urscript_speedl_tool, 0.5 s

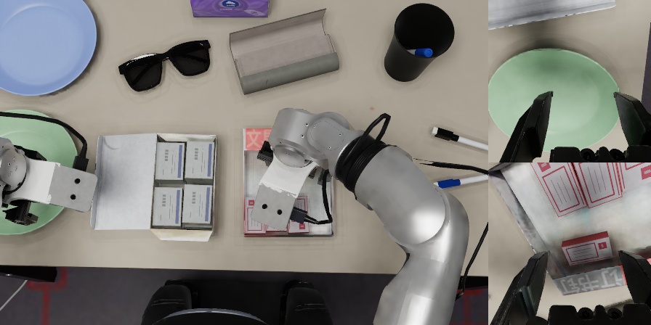R 75 857 204, 8 100 2, -93 6 36, 65. L -278 826 160, 0 100 -1, -19 -1 -98, 57. Camera 905, 0 97 24, 100 0 0

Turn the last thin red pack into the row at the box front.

speedl(in_tool([-0.023, 0.007, 0.006, -0.13, -0.04, -0.54]), a=5) # right
rq_move(51) # right
speedl(in_tool([0.000, 0.000, 0.000, 0.00, 0.00, 0.00]), a=5) # left
rq_move(79) # left
